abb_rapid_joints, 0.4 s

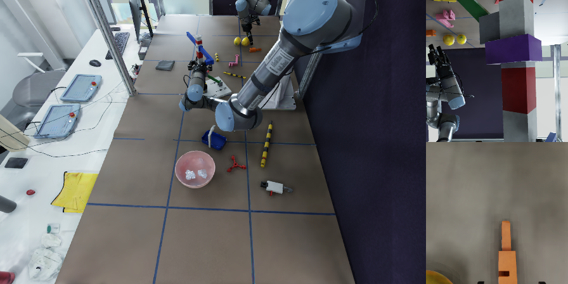R joints 24 -123 123 -59 125 240, 126 -544 85, -35 -5 -93, -14 99 0, 59. L joints -39 -138 -52 -223 -118 -209, 477 0 284, -5 -100 0, 100 -5 -1, 57. Camera 360 1117 1016, 3 -58 -82, -100 -4 -2
T_ROB_R: MoveAbsJ [23.9,-122.7,122.7,-58.5,125.0,240.2], vmax, fine, tool0;
T_ROB_R: g_MoveTo 59.4;
T_ROB_L: MoveAbsJ [-39.2,-138.4,-51.9,-223.3,-117.5,-209.3], vmax, fine, tool0;
T_ROB_L: g_MoveTo 57.1;

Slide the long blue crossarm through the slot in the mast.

T_ROB_R: g_MoveTo 59.7;
T_ROB_L: MoveAbsJ [-39.0,-138.6,-52.1,-223.0,-117.4,-209.1], vmax, fine, tool0;
T_ROB_L: g_MoveTo 57.3;
